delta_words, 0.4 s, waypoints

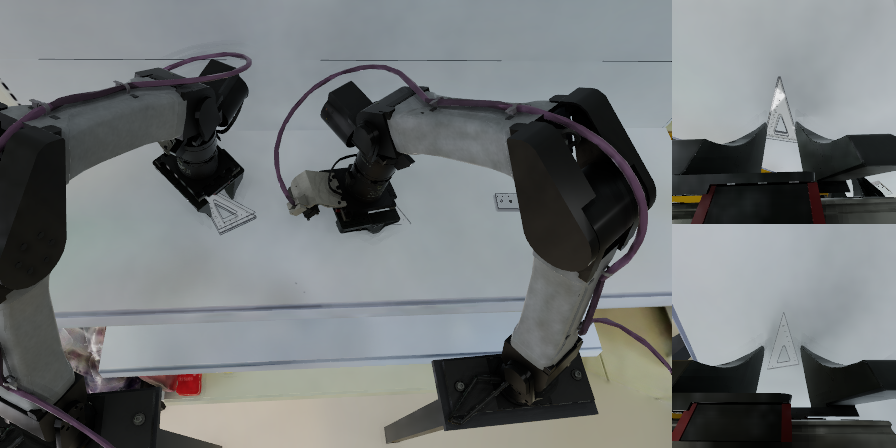R 90 695 381, -19 98 -7, -33 0 94, 59. L -161 686 396, -15 98 16, 68 -1 73, 45. Camera 713, 5 89 46, 100 -5 0

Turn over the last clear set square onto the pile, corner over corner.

R right 3 down 7 near 2 tipnear 1 tipright 1 close 16 L down 1 tipaway 0 close 5
